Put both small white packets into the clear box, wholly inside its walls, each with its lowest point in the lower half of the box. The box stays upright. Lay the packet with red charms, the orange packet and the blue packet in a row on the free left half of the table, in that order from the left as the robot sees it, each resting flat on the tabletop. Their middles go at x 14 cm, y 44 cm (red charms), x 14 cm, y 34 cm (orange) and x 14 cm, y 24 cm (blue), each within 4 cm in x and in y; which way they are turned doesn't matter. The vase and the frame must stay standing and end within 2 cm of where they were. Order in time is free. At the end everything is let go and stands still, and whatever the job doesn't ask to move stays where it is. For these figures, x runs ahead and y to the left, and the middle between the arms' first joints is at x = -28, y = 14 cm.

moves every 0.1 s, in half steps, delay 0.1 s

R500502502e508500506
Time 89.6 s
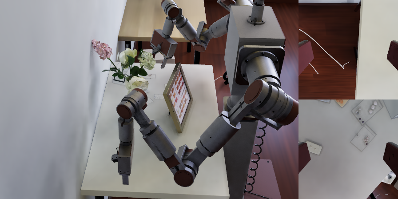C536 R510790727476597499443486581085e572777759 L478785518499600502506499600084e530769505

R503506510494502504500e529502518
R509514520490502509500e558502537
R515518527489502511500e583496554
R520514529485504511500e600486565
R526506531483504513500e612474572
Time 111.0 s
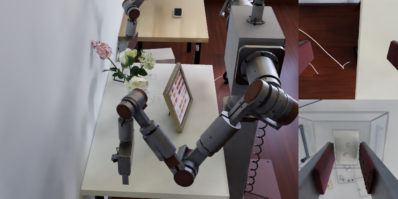C536 R466795737482598506534501594027e526658749 L478785519499600502506499600084e530769505

hold
R496536502502502502500e485522491
R490602507504502506500e461572482
R496614504e459582484
R504560502e482544493
R500512500
hold
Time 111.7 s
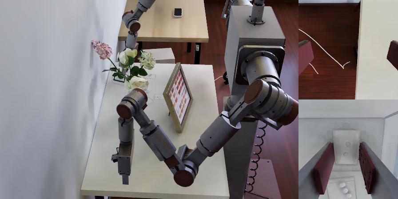C536 R464813738480598507534500594027e520669747 L478785519499600502506499600084e530769505

hold
hold
R500506500
R500510500
R502512500
R500510500
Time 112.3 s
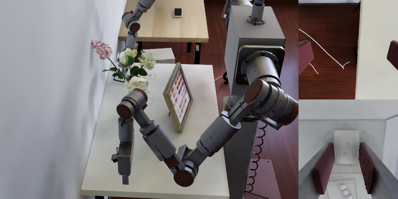C536 R464813738480598507535500594027e520670747 L478785519499600502506499600084e530769505

R500508500
R502506500
R500504500502500500514
R500502500502500500511
hold
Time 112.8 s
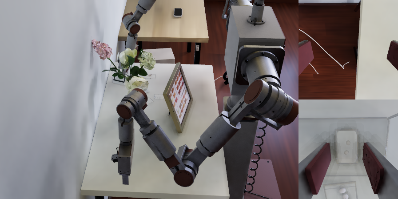C536 R464815738480598508535500594038e520671746 L478785519499600502506499600084e530769505

hold
R500488500
R500476500
R498476500
R500490500
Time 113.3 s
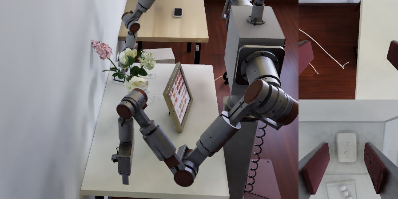C536 R463812738479597508535499594039e520668746 L478785519499600502506499600084e530769505

hold
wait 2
R500470498498500504500e512474507
R501408490497502514500e541422520
R507366484495502520500e564390527
R505386484495500516500e559410521
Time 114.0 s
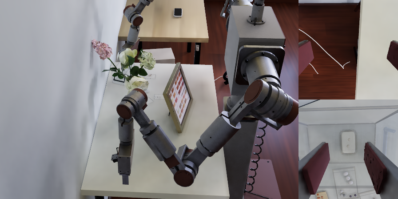C536 R465799737474596507536503593039e525659748 L478785519499600502506499600084e530769505

R502448492498500508500e526462509
R496488500
hold
hold
hold
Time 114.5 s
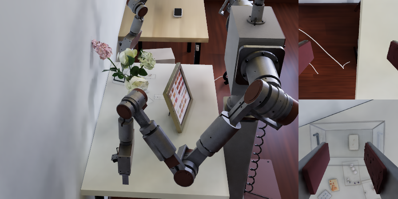C536 R465788735468595506536507593039e531650751 L478785519499600502506499600084e530769505

R537524476497498490500e494510502
R632578419492496470500e480536499
R731612369489492450500e466560494
R779598359489486443500e461572490
R756560382491484448500e465568488
R665524431496488468500e477548491
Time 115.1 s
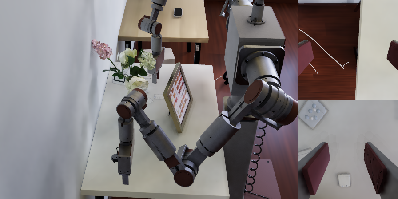C536 R515809709504600497531502595039e525661750 L478785519499600502506499600084e530769505

R565508477499496488500e492520496
R510502497
hold
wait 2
R500510498
R500520498500504500500
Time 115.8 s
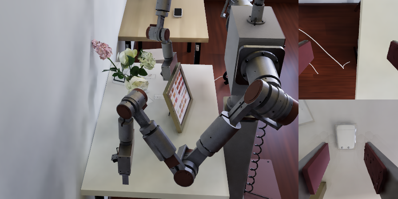C536 R530811702515599496527500596039e522667749 L478785519499600502506499600084e530769505

R502522500
R502520500500504500500
R500518498
R500512500
R500508500
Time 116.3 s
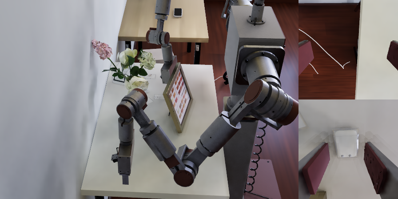C536 R530816702514599496530500595039e520670747 L478785519499600502506499600084e530769505

R500506500
R500506500
R500504500
R500504500
hold
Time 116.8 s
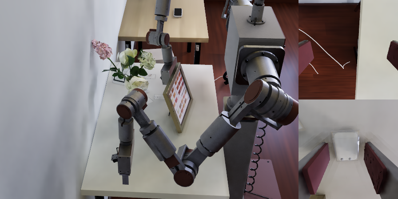C536 R530818702514599496530500595039e520672747 L478785519499600502506499600084e530769505

R500502500500500500495
R500502500500500500495
R500502500500500500491
R500500500500500500491
R500500500500500500491
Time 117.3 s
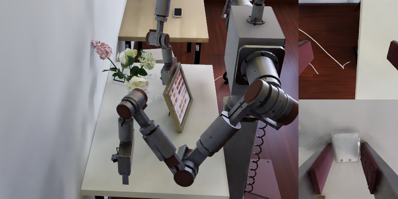C536 R530818702515599496530500595030e520672747 L478785519499600502506499600084e530769505

R500500500500500500491
R500500500500500500491
R500500500500500500495
R500500500500500500495
R500500500500500500495
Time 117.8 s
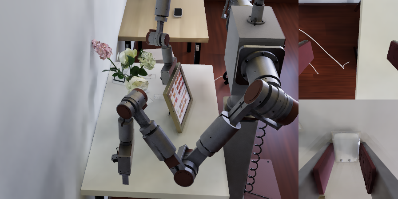C536 R530818702515599496530500595027e520672747 L478785519499600502506499600084e530769505

R500500500500500500506
R500488502
R498476500
R496472500
R498472500
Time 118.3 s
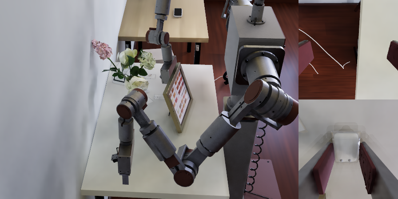C536 R530815703514599496530500595028e521670747 L478785519499600502506499600084e530769505

R496482500
R498494500
hold
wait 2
R451488523502506508500e511488515
R348452574507518522500e537460546
